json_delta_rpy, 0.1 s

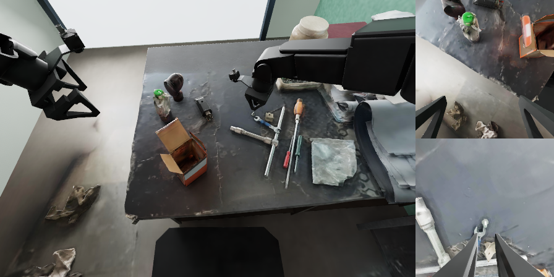R 636 -129 54, 1 1 -100, 86 -51 1, 21. L 500 299 244, 24 -34 -91, -82 -57 0, 91. Base. Camera 217 27 548, 50 1 -86, 0 -100 -2

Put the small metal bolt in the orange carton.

{"right": {"position": {"x": 0.4, "y": 0.9, "z": -6.7}, "rotation": {"roll": 0.2, "pitch": 0.0, "yaw": 0.0}, "grip": 0.23}, "left": {"grip": 0.92}}
